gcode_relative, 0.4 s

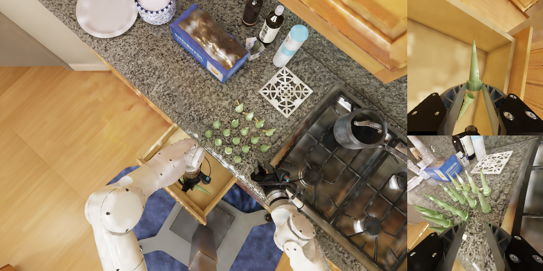R 526 65 68, 57 45 -69, 30 -89 -34, 39. L 314 253 -104, -37 -23 -90, -92 -3 39, 30. Camera 397 250 952, 13 7 -99, 51 -86 0

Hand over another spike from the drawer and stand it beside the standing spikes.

T1 G91 G1 X-81.6 Y21.9 Z9.7 A19.2 B12.4 C-2.2 S38.5
T2 G91 G1 X34.5 Y-28.3 Z80.1 A-13.1 B1.3 C16.8 S0.0
